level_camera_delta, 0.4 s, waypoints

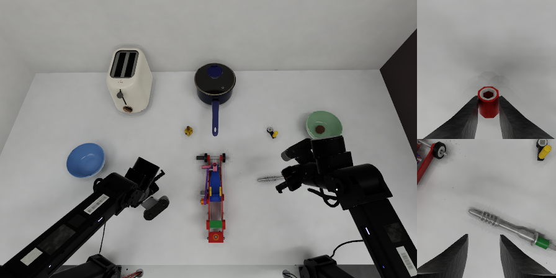R 220 644 214, -25 89 38, 88 5 47, 29. L -215 761 192, -8 96 27, -79 10 -61, 17. Camera 805, -1 90 44, 100 1 0

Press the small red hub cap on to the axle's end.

R375484563521430527499 L520473514532434459483
